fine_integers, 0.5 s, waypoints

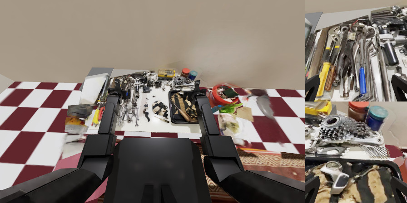R 605 -267 123, 82 -10 -56, -2 -99 15, 99. L 611 260 133, 84 8 -54, 0 -99 -14, 99. Base. Camera 217 23 645, 50 1 -87, 1 -100 -1
60528,-26689,12287,26561,813,13952,9913,61078,25984,13341,-26526,960,-14428,9897,0,0,0

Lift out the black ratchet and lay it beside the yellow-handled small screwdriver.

60531,-26683,11351,26546,833,14010,9913,61095,25967,12429,-26446,1053,-14504,9897,-1,0,0
